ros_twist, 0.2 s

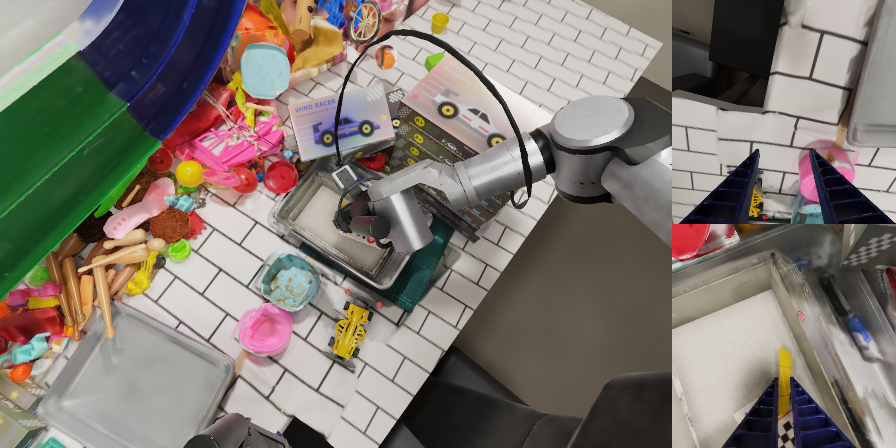R 483 -217 20, 49 -12 -87, -24 -97 0, 14. L 314 219 126, 0 2 -100, 94 33 1, 51. Camera 310 38 771, 22 -26 -94, -76 -66 1

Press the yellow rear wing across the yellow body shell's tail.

right_twist: {linear: {x: 0.003, y: 0.003, z: 0.009}, angular: {x: 0.00, y: -0.01, z: 0.00}}
right_gripper: {position: 0.000}
left_twist: {linear: {x: 0.000, y: 0.000, z: 0.000}, angular: {x: 0.00, y: 0.00, z: 0.00}}
left_gripper: {position: 0.052}
